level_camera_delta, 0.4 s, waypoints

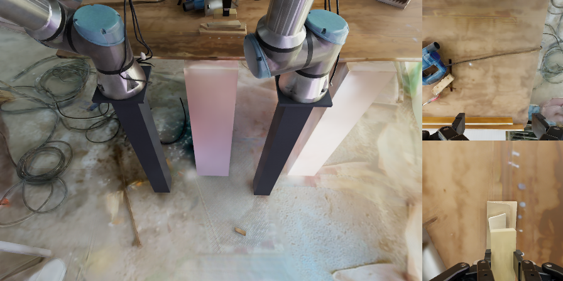R 51 525 900, 0 100 0, 0 0 -100, 31. L -339 201 1000, 1 89 45, -100 0 3, 88. Camera 607, 0 84 55, 100 0 0

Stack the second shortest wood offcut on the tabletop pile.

R500527499500500500469
